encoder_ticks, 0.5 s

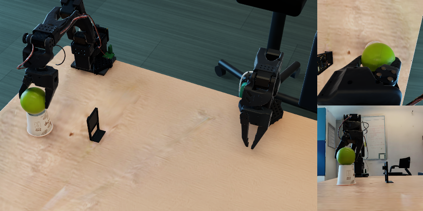R joints -3 12 -17 81 -87, 252 7 89, 23 1 -97, 5 -100 0, 56. Camera 997 596 933, -68 -27 -68, -37 93 0
2014,2190,1856,2969,1053,56

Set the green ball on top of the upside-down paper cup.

2015,2190,1875,2954,1053,52
